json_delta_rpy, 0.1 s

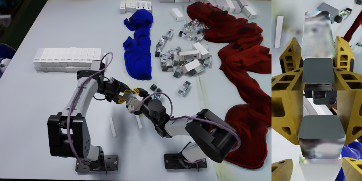R 293 38 146, 76 63 -17, 56 -49 67, 63. L 275 63 186, 7 -75 -65, 55 -52 65, 31. Camera -109 31 867, 52 -1 -86, -2 -100 0

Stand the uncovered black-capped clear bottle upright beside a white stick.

{"right": {"position": {"x": 0.4, "y": 0.7, "z": -0.3}}, "left": {"grip": 0.00}}
